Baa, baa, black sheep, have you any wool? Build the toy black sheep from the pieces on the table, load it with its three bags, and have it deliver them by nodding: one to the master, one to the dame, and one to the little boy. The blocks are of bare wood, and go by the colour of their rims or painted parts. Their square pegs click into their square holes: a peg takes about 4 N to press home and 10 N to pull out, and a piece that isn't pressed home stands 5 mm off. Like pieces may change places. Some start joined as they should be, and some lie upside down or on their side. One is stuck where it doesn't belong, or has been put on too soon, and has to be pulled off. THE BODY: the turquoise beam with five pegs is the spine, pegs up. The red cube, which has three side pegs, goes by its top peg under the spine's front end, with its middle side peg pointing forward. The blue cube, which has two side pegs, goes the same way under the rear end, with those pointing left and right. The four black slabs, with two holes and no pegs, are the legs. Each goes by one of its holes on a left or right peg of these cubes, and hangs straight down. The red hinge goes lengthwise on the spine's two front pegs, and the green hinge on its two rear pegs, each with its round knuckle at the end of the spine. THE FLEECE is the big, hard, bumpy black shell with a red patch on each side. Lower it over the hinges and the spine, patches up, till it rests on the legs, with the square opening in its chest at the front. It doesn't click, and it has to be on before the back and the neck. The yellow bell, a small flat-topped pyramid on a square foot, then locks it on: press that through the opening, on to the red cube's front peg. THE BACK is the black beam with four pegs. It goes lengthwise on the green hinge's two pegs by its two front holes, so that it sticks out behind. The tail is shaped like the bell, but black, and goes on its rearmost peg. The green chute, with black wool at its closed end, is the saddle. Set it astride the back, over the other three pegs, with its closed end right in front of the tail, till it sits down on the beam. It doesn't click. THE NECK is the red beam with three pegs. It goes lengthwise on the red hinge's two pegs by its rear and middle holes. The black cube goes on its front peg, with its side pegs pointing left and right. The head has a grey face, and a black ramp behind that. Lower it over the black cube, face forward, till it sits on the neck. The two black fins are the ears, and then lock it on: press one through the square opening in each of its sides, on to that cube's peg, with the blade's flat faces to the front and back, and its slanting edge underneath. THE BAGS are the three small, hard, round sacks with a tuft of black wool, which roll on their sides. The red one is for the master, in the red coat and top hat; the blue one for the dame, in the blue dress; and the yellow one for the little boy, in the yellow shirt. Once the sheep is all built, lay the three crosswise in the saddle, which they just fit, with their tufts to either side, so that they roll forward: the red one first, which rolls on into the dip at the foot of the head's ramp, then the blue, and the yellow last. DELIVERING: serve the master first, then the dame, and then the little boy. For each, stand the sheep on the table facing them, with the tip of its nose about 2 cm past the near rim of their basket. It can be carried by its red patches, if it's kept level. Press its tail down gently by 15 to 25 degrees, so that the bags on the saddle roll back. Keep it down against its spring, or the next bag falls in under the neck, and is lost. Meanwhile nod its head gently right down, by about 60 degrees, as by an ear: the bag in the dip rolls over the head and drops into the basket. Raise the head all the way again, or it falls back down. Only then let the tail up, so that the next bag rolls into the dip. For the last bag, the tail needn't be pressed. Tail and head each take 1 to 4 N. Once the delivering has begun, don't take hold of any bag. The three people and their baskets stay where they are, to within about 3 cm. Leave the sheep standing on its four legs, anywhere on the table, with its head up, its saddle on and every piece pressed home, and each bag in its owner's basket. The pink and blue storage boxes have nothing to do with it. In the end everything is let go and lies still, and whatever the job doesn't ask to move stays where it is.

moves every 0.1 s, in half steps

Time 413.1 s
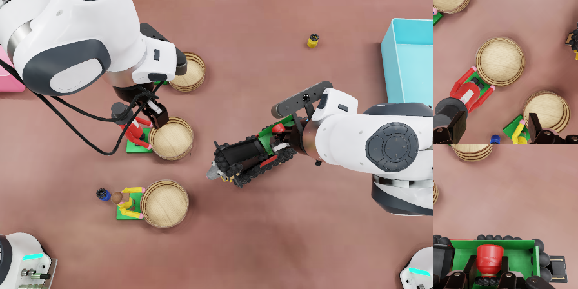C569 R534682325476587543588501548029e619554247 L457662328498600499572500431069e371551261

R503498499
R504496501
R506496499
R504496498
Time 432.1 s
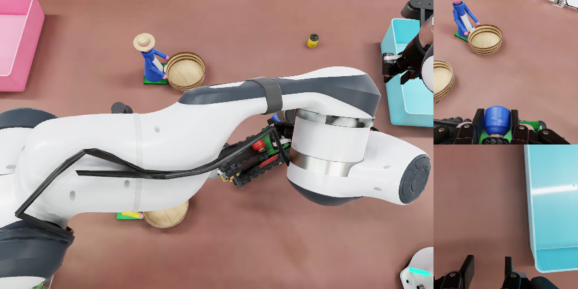C569 R606678359502599512599500484036e632554252 L531669327465572560587500550030e439596269

L522540486
L522540486
L519540486
L512534489
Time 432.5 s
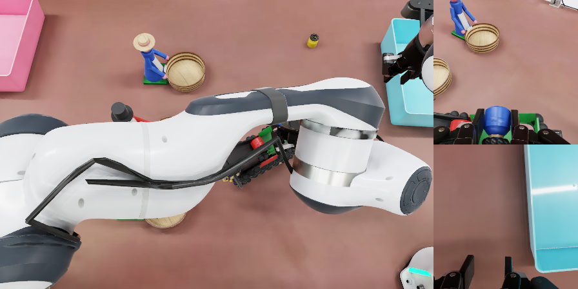C569 R606678359502599512599500484036e632554252 L534671326466571562587499549030e441599268

L505524496
L499510502
L495498504
L495490504
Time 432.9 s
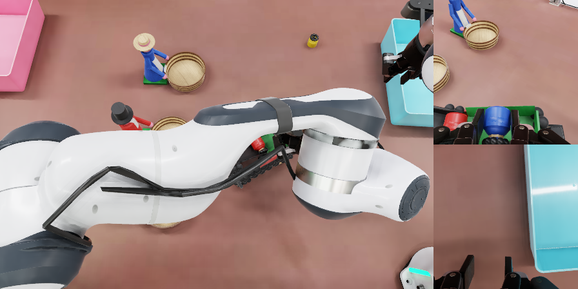C569 R606678359502599512599500484036e632554252 L535674326465570563587499549030e442602268

L494490501
L496496499
L494498498
L494500498
L494500498
L494500498
L494500498
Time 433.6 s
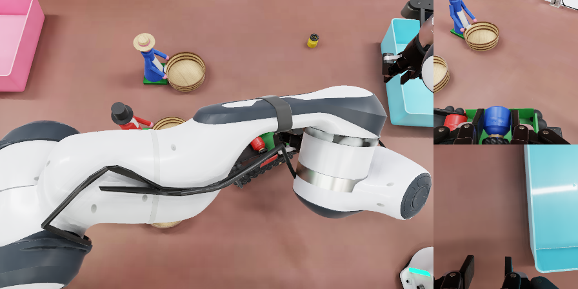C569 R606678359502599512599500484036e632554252 L535674326465570563587499550030e442602268

L495500497
L498500496
L498502496
L501502496
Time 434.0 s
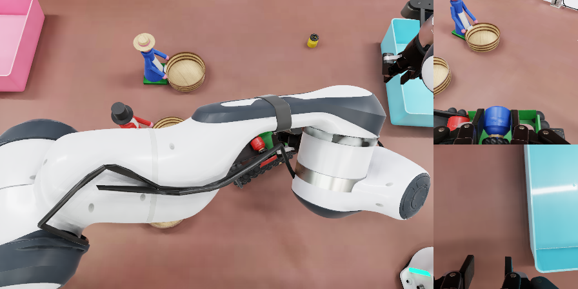C569 R606678359502599512599500484036e632554252 L534673326465569563587499549030e442601268

L501504498
L503502499
L504502501
L504502501
L504502501
L504502501
L504508501
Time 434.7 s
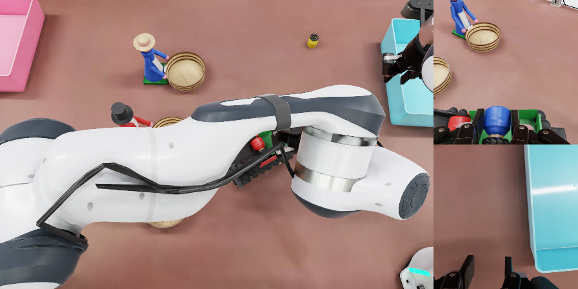C569 R606678359502599512599500484036e632554252 L534673326465570562587500549030e442600268

L503514502
L502520504
L501526506
L501528506
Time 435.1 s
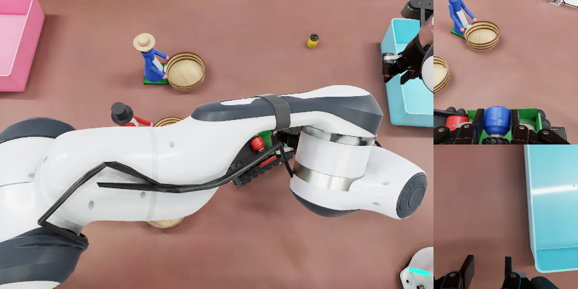C569 R606678359502599512599500484036e632554252 L534675326465570562587500549030e442600268

L502530504
L503530502
L504530501
L504532501
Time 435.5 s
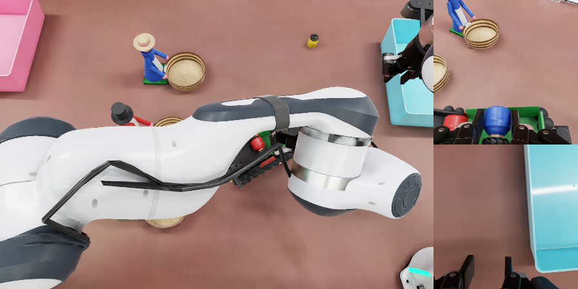C569 R606678359502599512599500484036e632554252 L533677326465570562588501548030e442601268

L504532501
L504528501
L503524502
L503520502
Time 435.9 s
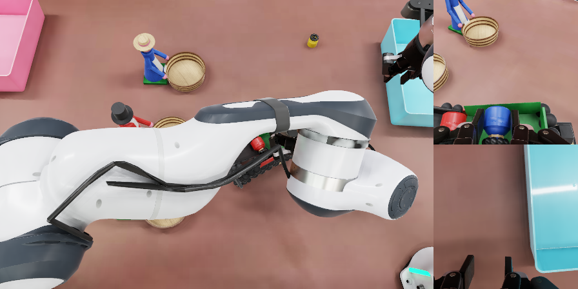C569 R606678359502599512599500484036e632554252 L533680326465570562588502547030e442602269

L503516502
L504514501
L506514502
L506512502
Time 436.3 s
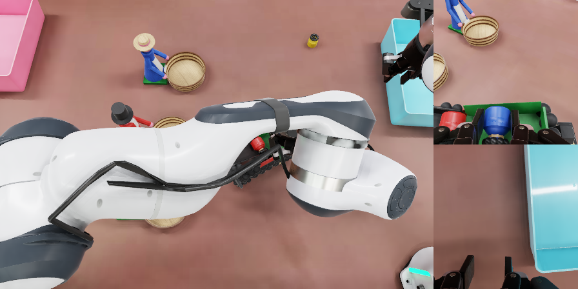C569 R606678359502599512599500484036e632554252 L533680326465570562588501548030e442602269

L506512502
L506508502
L506504502
L506498502
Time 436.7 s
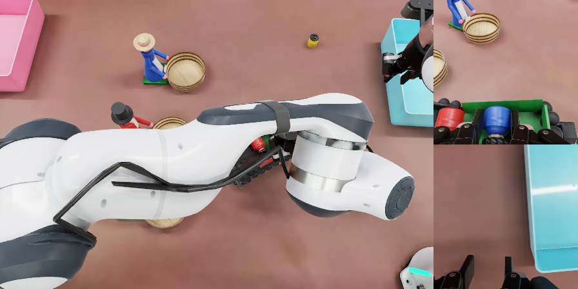C569 R606678359502599512599500484036e632554252 L533682326465570562587500549030e443603269

L505496503
L503494502
L500496500
hold
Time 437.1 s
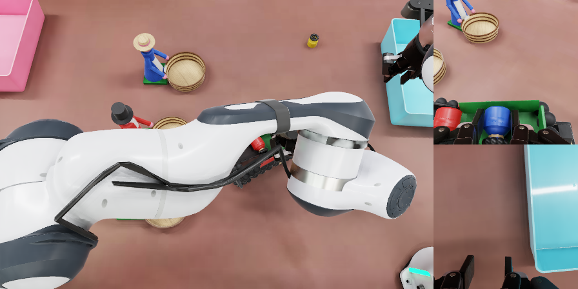C569 R606678359502599512599500484036e632554252 L534682326466571562587499549030e443603269

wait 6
L497498501
L497498501
L497498501
L497498501
hold
hold
hold
hold
R491496513506502499500 L499498502500502500514
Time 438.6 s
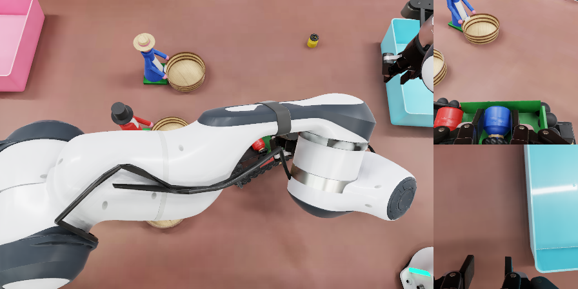C569 R606678359502599513599500484036e632554252 L534682326465570562587499549030e443604269

R480494527509504497500 L500498500500502500507
R465492549517506492514 L501492498500502500507
R456492567522508488514 L502486497
R452492576523508487514 L502480497
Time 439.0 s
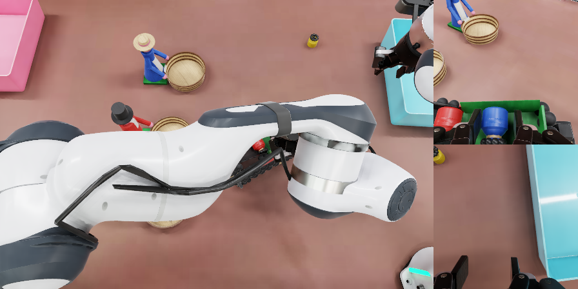C569 R600676364504598522598500480049e631554253 L534682326465570563587499549036e443603268

R449496588523508487500 L503466492
R450498597525508488500 L505452489
R450502604526510486500 L506442487
R464504587519508489500 L505452489
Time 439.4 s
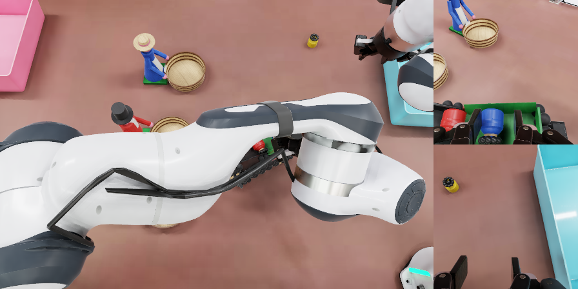C569 R592675374510594534597498475050e627555259 L535676325466569563587499549036e443602267

R461506587519508489500 L489450488496498499500
R458506592522508488500 L473448487492494497500
R453504601525510488500 L459442485491492496500
R459506583519506489500 L461454483491492496500
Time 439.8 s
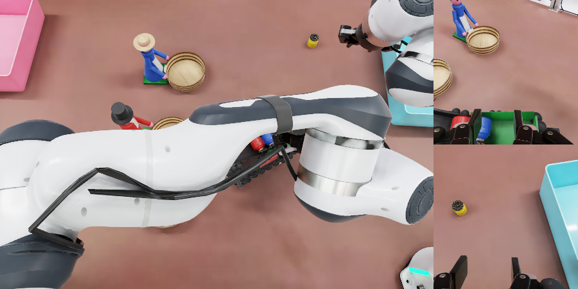C569 R586675384516589543596498470050e623557267 L534668325465569564587498550036e441598267

R456518584521506490500 L436478484488490497500
R460528586523508487500 L415500487486488496500
R457534594526510486500 L394518490486486493500
R469530580520508487500 L410520491487488491500
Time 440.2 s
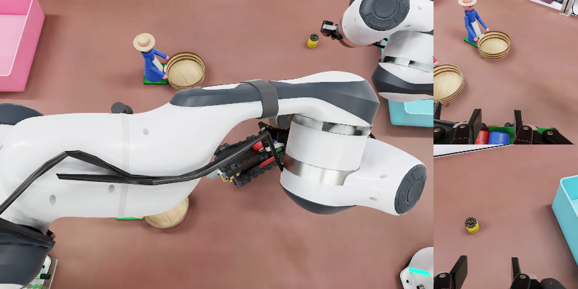C569 R578678392519583552594499467050e617561275 L525666325462570561585500553036e436589268

R473542581522510486500 L406520490488490489500
R479552579525510483500 L402520485486490488500
R479562579530512484500 L394522483486488488500
R482552567524510485500 L411518482489488488500
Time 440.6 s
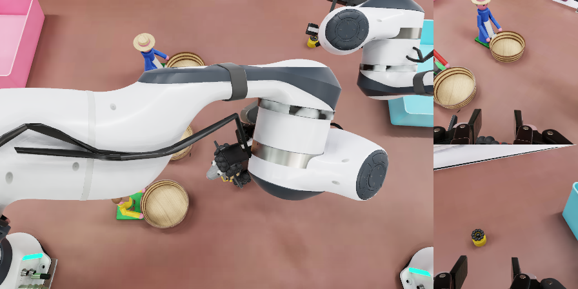C569 R574686399525577559592499462050e610567283 L513668327461572557583500556036e428579270

R483560566524510485500 L410516484489488488500
R486564565528510483500 L408518483489488488500
R487572566533510483500 L400520481487488487500
R491558557527508484500 L418518482489488488500
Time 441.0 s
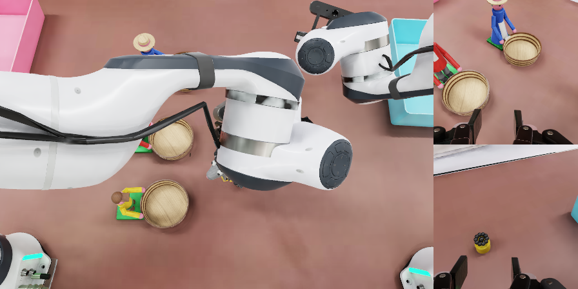C569 R571697403532569565590499457050e601574290 L500670328459574554581501559036e420572270

R490560556526506486500 L413516483490488486500
R490556558529506485500 L410516484490488486500
R489560560532508485500 L401518483488486485500
R491546554526506486500 L418514482490488486500
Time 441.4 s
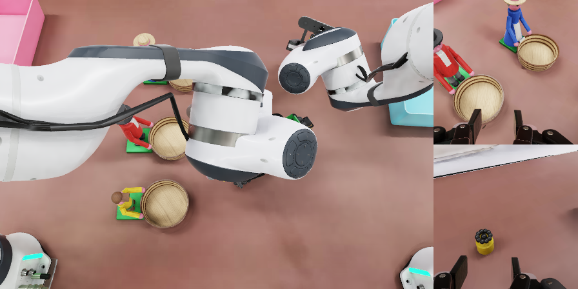C569 R569707407538561570588500453050e594583294 L488672329459576551578501562036e412566270

R491538549522504488500 L416512485490488486500
R492524548519502489500 L415512484491486484500
R498516547519502489500 L405516485491486484500
R500508540517500489500 L422514484493486486500
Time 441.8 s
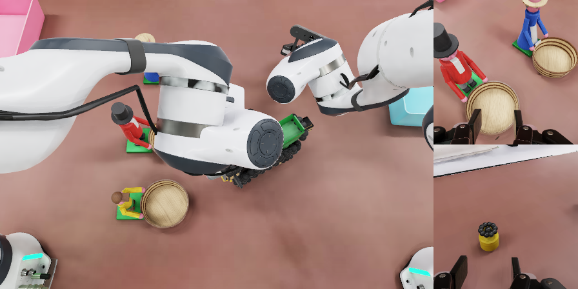C569 R567714409541556572587501450050e589590297 L477674330458577547576501565036e405561269

R500500536514498490500 L423512485493488486500
R501494532513498492500 L432508484493488486500
R505488529510498492500 L438508485493488486500
R506486528510498492500 L445508485493488486500
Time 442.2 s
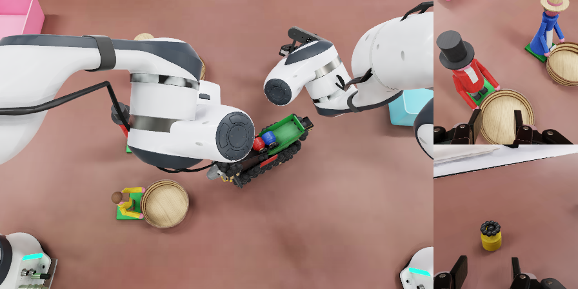C569 R567715410541555573587501450050e587592298 L467676330458579545574502567036e399558267

R507486526510498492500 L452506485494488487500
R505488525510498492500 L465504484494490487500
R503492521509498494500 L472502484494490487500
R500498514505498496500 L478502483494492487500
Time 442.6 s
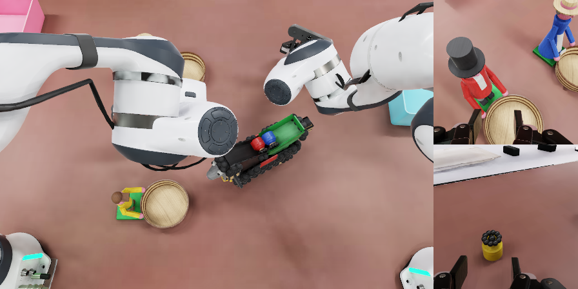C569 R568713413542551575587501451050e587592298 L461677331458580543573501569036e396557266

R500500507 L478502486495492489500
L478502486495492489500
L480502487495492489500
L483502486494492487500
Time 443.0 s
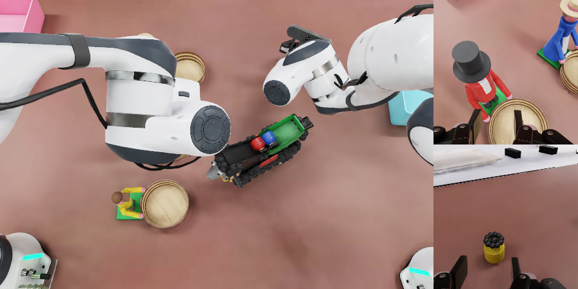C569 R567713414542550576587500451050e586593298 L458677331457580542572502569036e394556265

L490500486496492488500
L493498486496494488500
L498498484496494488500
L500498486496494488500
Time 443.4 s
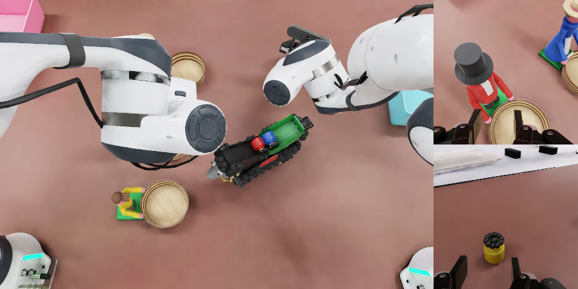C569 R567713414542550576587500451050e586593298 L457678331458580542572501570036e393556265

L500498486495494489500
L500498486495494489500
L498498489497494491500
L498496492499496494500
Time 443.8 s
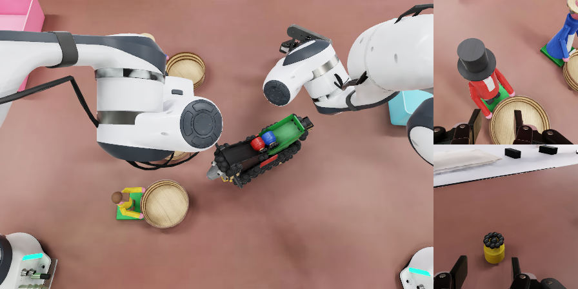C569 R567713414542550576587500451050e586593298 L457677330460583540570500571036e392555264

L499498494
L501500496
L502502497
L504504498
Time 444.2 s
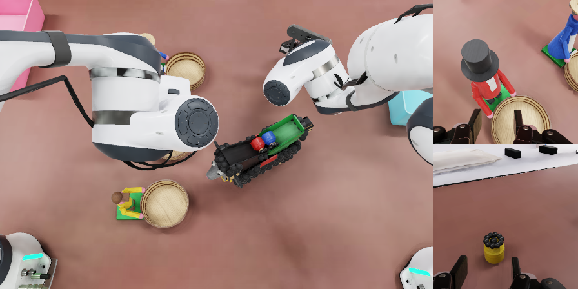C569 R567713414542550576587500451050e586593298 L457677329460583539570499572036e391555264

L503504499
L503504499
L502504501
L501504503
L501502503
R502502497 L501502503
R502502497 L502502501
L502502501
L502502501
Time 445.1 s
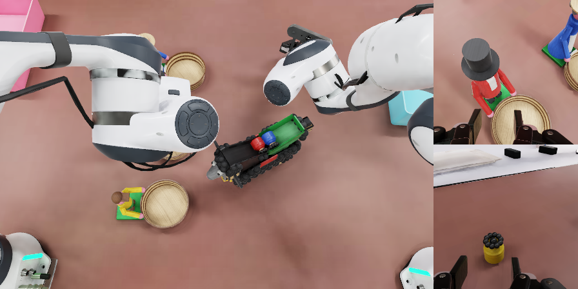C569 R568713414542550576587500451050e586593298 L457677329460583539570499572036e391555264

hold
hold
hold
L503500502
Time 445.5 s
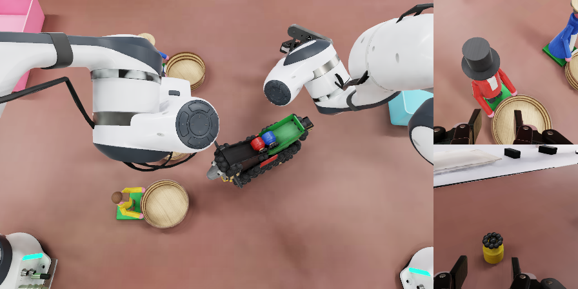C569 R568713413542550576587500451050e586593298 L457677329460583539570499572036e391555264

L503498502
L503498502
R509512518 L503498502
R520522535496500499500
R526532548
R527540561
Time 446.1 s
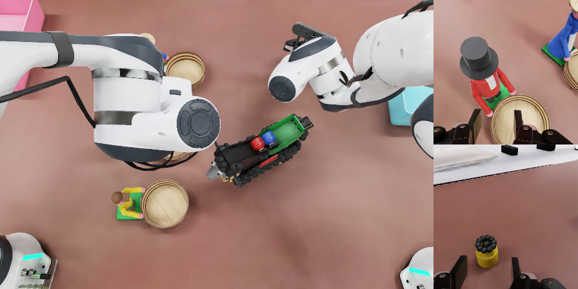C569 R571714415542552574587501450050e588593299 L457677329460583539570499572036e391555264

R515540560
R503538553
R494532542502496494500
R488524536502496494500
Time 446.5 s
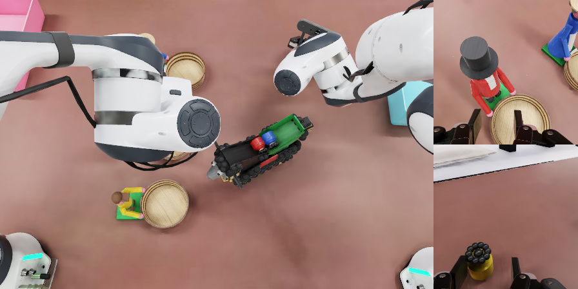C569 R575718420542553574586501450050e589597303 L457677329460583539570499572036e391555264

R487518530502496494500
R488514528501496496500
R491512525501496496500
R492512523501496496500
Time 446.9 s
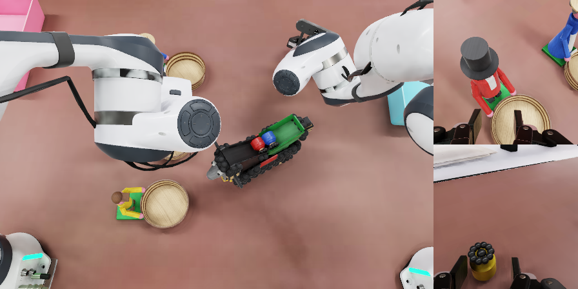C569 R574718420542553574587501450050e589598303 L457677329460583539570500572036e391555264

R492514523501496496493
R492514523501496496493
R493512522501496496493
R493510517
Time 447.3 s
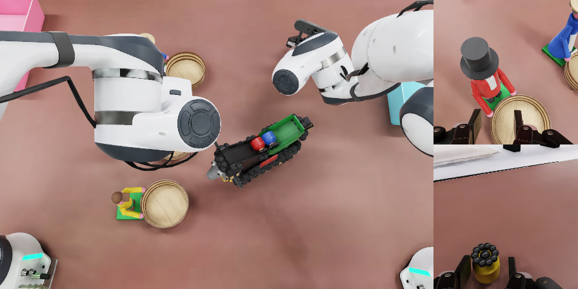C569 R574719422542552574587500451043e588600304 L457677329460583539570500572036e391555264

R496506509501500498460
R498500503501500498460
R498496499500500500460
R501494496500502500471
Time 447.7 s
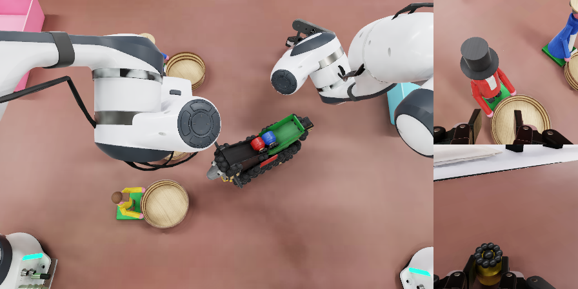C569 R573720424542552575588499452029e588602305 L457677329460583539570500572036e391555264

R502494494500502500471
R502496494500502500471
R502496494
R502496494
R502496494
R502496494
R503496495
